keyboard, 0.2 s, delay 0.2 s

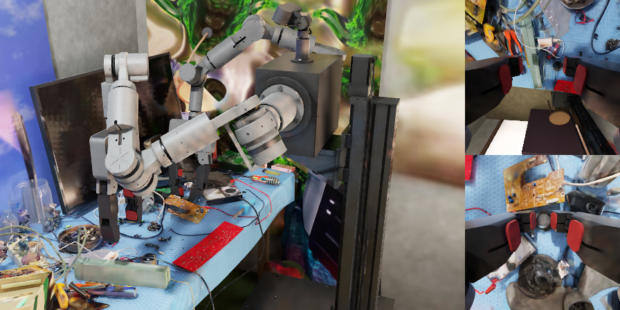R -171 841 1849, -11 93 -35, -93 3 37, 44. L -307 715 1377, 1 100 -2, 37 1 93, 106. Camera 866, 0 34 94, 100 0 0

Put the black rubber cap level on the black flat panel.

R> d3 s1 z26
